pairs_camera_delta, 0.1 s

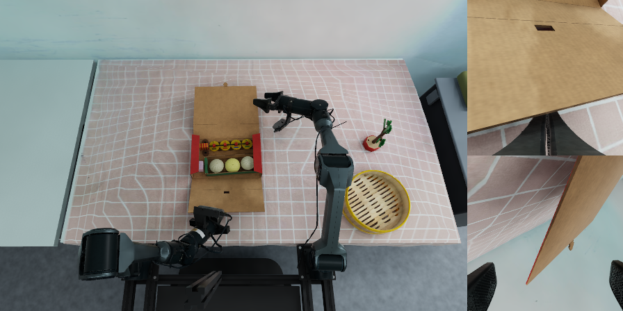R 111 -219 1074, -86 -28 44, -51 41 -76, 89. L -49 212 966, 45 -29 84, 89 9 -45, 0. Camera 1016, 0 -35 -94

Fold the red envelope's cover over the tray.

R: position x=-2 y=+2 z=-1 rotation rx=-0.4 ry=-1.0 rz=-0.2 grip=+1 | L: position x=-1 y=-21 z=-21 rotation rx=+0.5 ry=+4.2 rz=-4.2
